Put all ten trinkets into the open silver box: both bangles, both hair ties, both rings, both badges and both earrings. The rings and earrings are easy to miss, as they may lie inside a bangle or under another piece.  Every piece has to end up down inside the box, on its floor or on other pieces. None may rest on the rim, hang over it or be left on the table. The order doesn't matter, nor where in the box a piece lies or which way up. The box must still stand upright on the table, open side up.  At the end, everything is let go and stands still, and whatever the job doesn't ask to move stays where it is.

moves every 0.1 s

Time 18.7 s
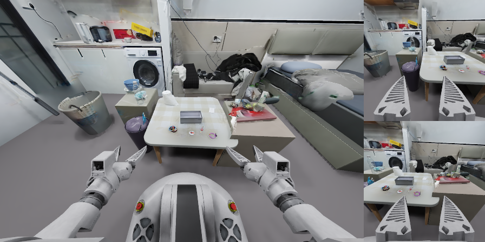C541 R570608325502537593600497499119e548556164 L436609325498538593600501502119e438554163 E500542

B504498501 E500497
B509496500
B513494500
B517492500
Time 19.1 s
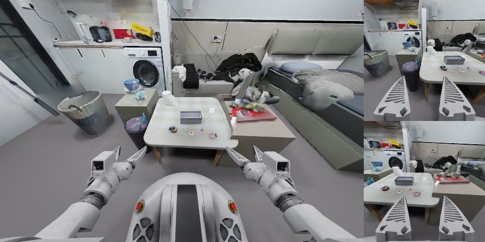C541 R570608325502537593600497499119e549556165 L436609325498538593600501502119e438554163 E500542

B519491500
B520490500
B520490500
B520490500
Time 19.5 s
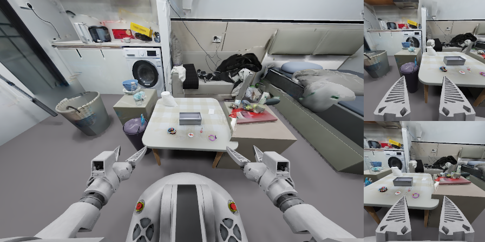C541 R576609324503537593600497498119e553557164 L442610326499538593600501501119e442555163 E500542

B520490500
B520490500
B520490500
B520490500
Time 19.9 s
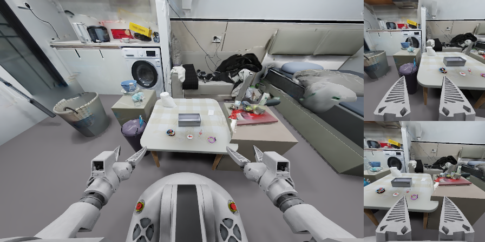C541 R574609324502537593600497499119e552557163 L441610324498538593600501501119e442555162 E500542

B520489500
B520489500
B520489500
B520490500
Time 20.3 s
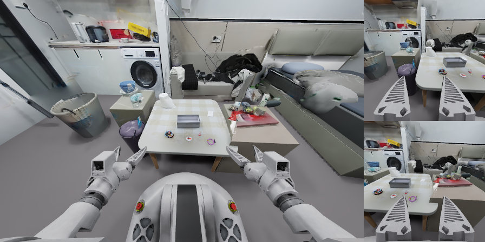C541 R573610326502537593600497499119e551558165 L439611326498538593600501502119e440556163 E500542

B520490500
B520490500
B520490500
B520490500
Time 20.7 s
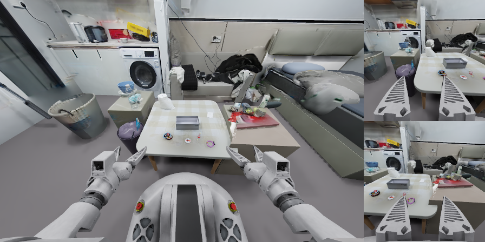C541 R570610322502537593600497499119e549558162 L437611323498538593600501501119e438556160 E500542

B520490500
B520490500
B520489500
B520489500
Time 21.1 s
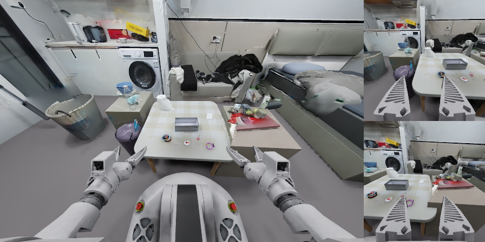C541 R574608328502537593600497499119e553556167 L441609328498538593600501501119e442555166 E500542

B520489500
B520490500
B520490500
B520490500
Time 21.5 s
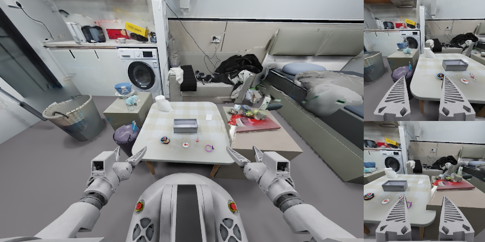C541 R574610325502537593600497499119e551558164 L440611325499538593600501501119e441556163 E500542

B520490500
B520490500
B520490500
B520490500
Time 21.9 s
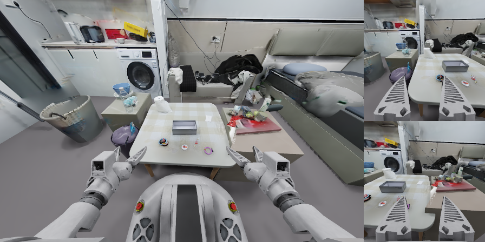C542 R568612323502537593600497499119e546560163 L435613324499538593600501501119e435559162 E500542

B520489501
B520489500
B520489500
B520490500
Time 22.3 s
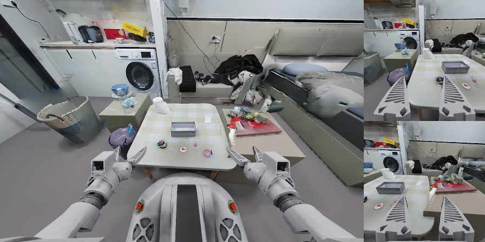C541 R570608326503537593600497498119e547556166 L437609328499538593600501501119e436555165 E500542

B520490500
B520490500
B520490500
B521490500
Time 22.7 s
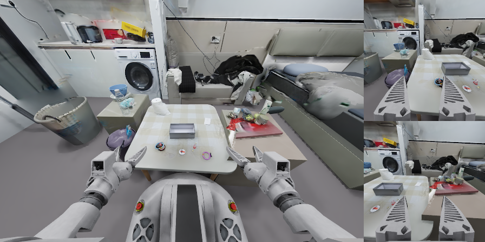C541 R573612325501537593600497500119e553560164 L440613324498538593600501502119e442558162 E500542

B521490500
B521490500
B520489500
B520489500
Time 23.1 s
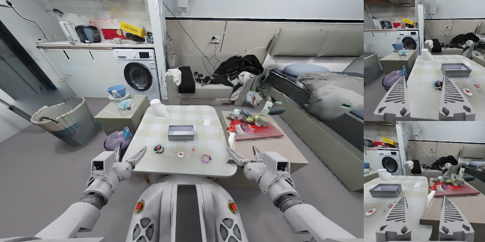C541 R572609325502537593600497499119e550557164 L439610326499538593600501501119e439556164 E500542

B520489500
B520490500
B516492500
B511494500
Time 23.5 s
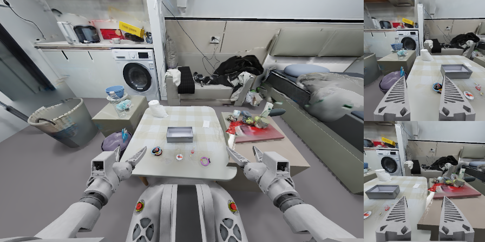C541 R571608326502537593600497499119e548555165 L437608327499538593600501501119e437554164 E500542

B507496500
hold
hold
hold
hold
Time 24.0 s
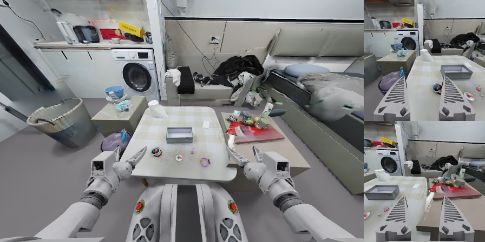C541 R574611328501537593600497501119e555561167 L440612326497538593600501503119e443559165 E500542

R497503509498496500460 L504503509498504501460
R493505518495493499460 L507505518495508501460
R488505528493489499460 L511504529494511501460
R486505534493487499460 L514504535493513501472
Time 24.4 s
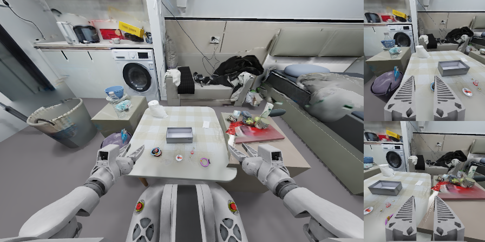C541 R572615330493545589600496509054e559574173 L444616332509546588599502488058e432570173 E500542

R490500525497492499460 L510499525497508501482
R490499526496492499478 L509497526497508502500
R487505530493488499493 L512505529494512501500
R492500526496491498500 L507500525497509501500
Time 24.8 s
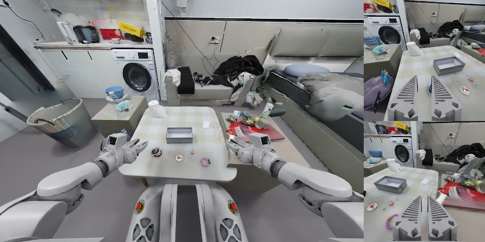C541 R568617340483553583597497523020e573594194 L448618342520553582597502475046e420585192 E500542

R493500526496492498500 L507500527496509502500
R489506528493489499500 L512506530492512502500
R495501522496492499500e534511550 L505500525496508502500e467505551
R496500518496492498500e534502544 L507498520497508502500e470495543
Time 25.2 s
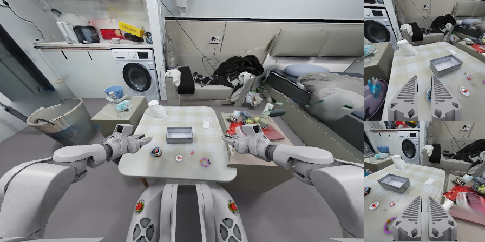C541 R564619348473559576594498535020e586600214 L452620350530560574593501463046e408589214 E500542

R492506516493489498500 L512505518493512503500
R490505513491492497500 L516505516491510503500
R489504508490496497500 L514502512492505503500
R495506501488502495500e558466549 L513504504490499505500e459457553
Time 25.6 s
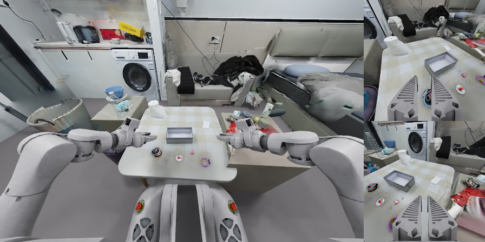C541 R558621351466566567590502544020e600596229 L459622354536567565588498453046e396583231 E500542

R498506497487506494500e552464550 L515505500488496506500e465457560
R497506491485508494500e549460548 L516504494486494507500e470455564
R499504487484510494500e552450544 L516502490485493507500e470443567
R502505482483512493500e554441541 L514502485484491508500e471429568
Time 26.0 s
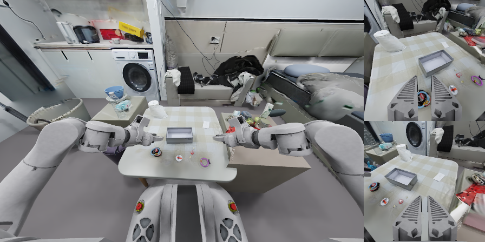C541 R552622349469573560591505541020e613586240 L470623352534574558588495454046e388571247 E500542

R507507478482514492500e554430539 L509504482484490509500e470401569
R511509476482515491500e555413537 L502505482484488510500e478384571
R514506480485514491500e544410537 L492499490487487510500e491385565
R514497490491512492500e529419532 L494493496490487509500e502396561
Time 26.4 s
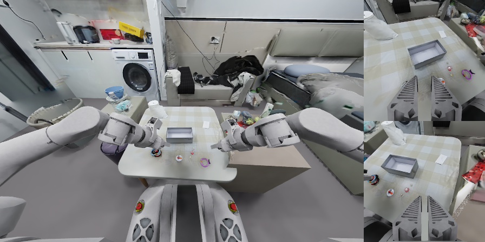C541 R549629335481588543596507527020e629562252 L480628342528585544590493457046e383546269 E500542

R509488500496509496500 L495490496490485508500e520378575
R504483508499507497500e508458518 L490488499492485507500e520393560
R502482511500505499500e504465516 L488488496491484508500e530386561
R500481514502503499500e502467516 L479487500493484508500e527396547
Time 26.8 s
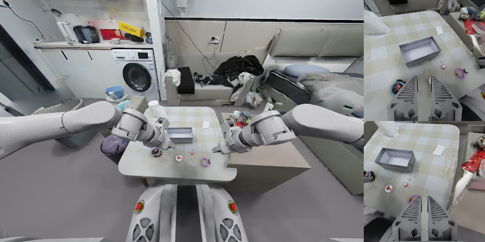C541 R550631330485592536597507521020e633548258 L488629339527589537590490459046e388531284 E500542

R500480517503504497500e500464517 L471487504496485509500e524406534
R497481512501505496500e496441533 L472487504495485510500e530413533
R495482507499506495500e493431541 L479486505495486510500e536421532
R499483503498507494500e491428544 L488485508497489509500e539434530
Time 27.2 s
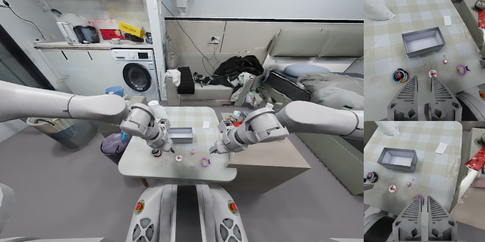C541 R544630329485593532598509519020e632539265 L485630333515594529595494471046e397512295 E500542

R506486500496509492500e488425545 L502484512499493506500e537453524
R511488499495510491500e486428544 L513491505498496503500
R512488502496509491500e483438540 L516498495495497503500
R502486509499506495500 L517501491494497503500e534482518
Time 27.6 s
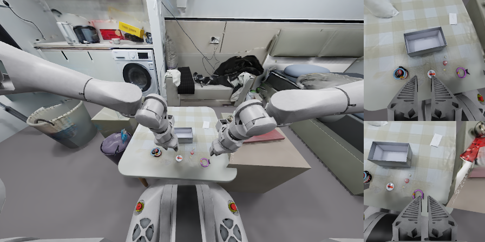C541 R545628324495597524600503508020e627520280 L489627332508597524597497478046e409500303 E500542

R496495501498503498500 L511500496497498502500
R496500496497503498500e488479516 L509500497497498501500
R497502493496504498500e486476517 L509501495496497501500e524484507
R497499497497503499500 L510501496496497501500e528480506
